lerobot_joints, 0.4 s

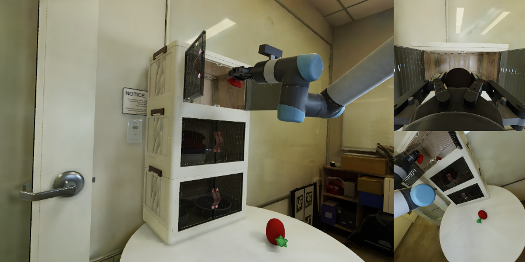R joints -194 -75 105 -219 -77 2, 701 18 692, 99 -2 13, -2 -100 0, 66. Camera 148 578 471, 83 -56 -1, -56 -83 4
{"j1.pos": -194.2, "j2.pos": -74.6, "j3.pos": 105.3, "j4.pos": -218.7, "j5.pos": -77.2, "j6.pos": 1.7, "grip.pos": 77}

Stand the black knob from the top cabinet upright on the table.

{"j1.pos": -192.9, "j2.pos": -66.8, "j3.pos": 106.5, "j4.pos": -222.4, "j5.pos": -77.1, "j6.pos": 0.7, "grip.pos": 30}
